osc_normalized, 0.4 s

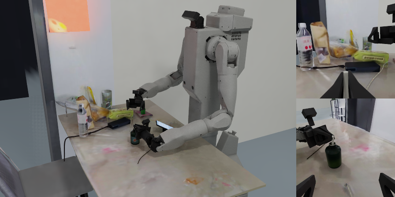R 501 -102 162, 49 85 -17, 87 -50 0, 87. L 554 92 127, 33 -91 24, -94 -34 -1, 6. Camera 1059 1694 926, -33 -88 -34, -94 35 0

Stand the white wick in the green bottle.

[0.000, 0.000, 0.000, 0.000, 0.000, 0.000, -0.96, 0.001, 0.007, -0.005, 0.009, 0.005, 0.002, 0.41]
